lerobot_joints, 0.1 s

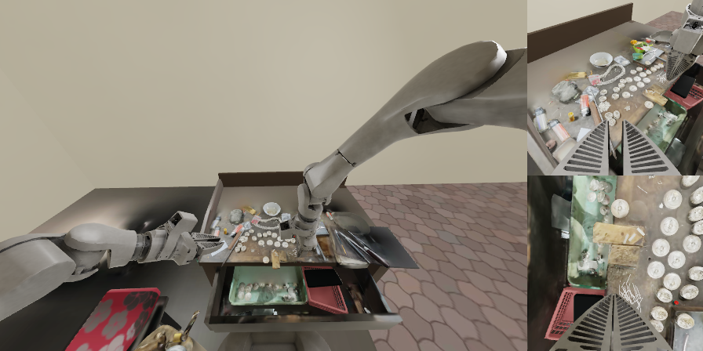R joints 65 -15 -147 -112 80 -34 13, 400 -113 27, 0 0 -100, 100 9 0, 0. L joints 99 57 -39 -144 -46 51 -28, 383 203 155, 49 -51 -71, -73 -69 0, 19. Base. Camera 49 31 662, 84 0 -55, -1 -100 -2
{"right_j1.pos": 64.9, "right_j2.pos": -15.4, "right_j3.pos": -147.4, "right_j4.pos": -111.5, "right_j5.pos": 80.2, "right_j6.pos": -34.4, "right_j7.pos": 12.5, "right_grip.pos": 0, "left_j1.pos": 99.2, "left_j2.pos": 56.7, "left_j3.pos": -39.2, "left_j4.pos": -144.5, "left_j5.pos": -45.8, "left_j6.pos": 50.6, "left_j7.pos": -28.2, "left_grip.pos": 16, "forward.pos": 0.0, "left.pos": 0.0, "turn_left.pos": 0.0}

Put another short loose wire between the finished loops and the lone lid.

{"right_j1.pos": 64.5, "right_j2.pos": -15.2, "right_j3.pos": -147.4, "right_j4.pos": -111.1, "right_j5.pos": 80.1, "right_j6.pos": -34.3, "right_j7.pos": 12.5, "right_grip.pos": 0, "left_j1.pos": 99.2, "left_j2.pos": 56.7, "left_j3.pos": -39.2, "left_j4.pos": -144.5, "left_j5.pos": -45.8, "left_j6.pos": 50.6, "left_j7.pos": -28.2, "left_grip.pos": 17, "forward.pos": 0.0, "left.pos": 0.0, "turn_left.pos": 0.0}
